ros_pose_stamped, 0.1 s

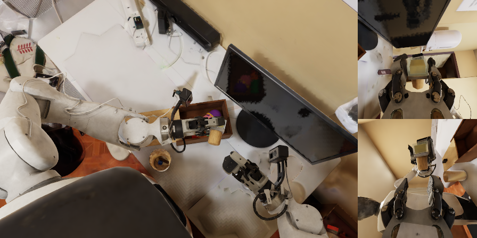R 384 -2 250, -13 99 2, -14 0 -99, 53. L 427 91 239, 86 -51 8, -7 3 100, 47. Camera 200 -2 1041, 17 22 -96, 79 -61 0
right_pose: {position: {x: 0.3837, y: -0.0017, z: 0.2504}, orientation: {x: -0.701, y: 0.001, z: 0.096, w: 0.707}}
right_gripper: {position: 0.0528}
left_pose: {position: {x: 0.4273, y: 0.0914, z: 0.2392}, orientation: {x: 0.594, y: 0.331, z: 0.366, w: 0.636}}
left_gripper: {position: 0.0469}

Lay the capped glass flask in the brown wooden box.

right_pose: {position: {x: 0.3836, y: -0.0016, z: 0.2504}, orientation: {x: -0.701, y: 0.000, z: 0.096, w: 0.707}}
right_gripper: {position: 0.0538}
left_pose: {position: {x: 0.4307, y: 0.0875, z: 0.2429}, orientation: {x: 0.583, y: 0.354, z: 0.334, w: 0.651}}
left_gripper: {position: 0.0045}
